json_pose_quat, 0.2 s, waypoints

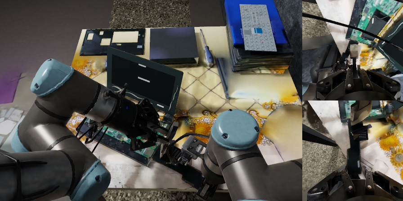R 224 -108 22, 1 1 -100, 83 -56 0, 54. L 304 17 149, -1 -69 -72, 99 -11 9, 20. Camera 1 4 716, 59 7 -81, 4 -100 -6
{"right": {"position": [0.224, -0.108, 0.022], "rotation": [0.002, -0.883, -0.470, -0.006], "gripper": 0.054}, "left": {"position": [0.304, 0.017, 0.149], "rotation": [0.280, 0.702, 0.606, -0.247], "gripper": 0.020}}

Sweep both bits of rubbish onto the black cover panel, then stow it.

{"right": {"position": [0.225, -0.108, 0.022], "rotation": [0.000, -0.880, -0.475, 0.000], "gripper": 0.015}, "left": {"position": [0.305, 0.018, 0.159], "rotation": [0.283, 0.701, 0.607, -0.247], "gripper": 0.000}}
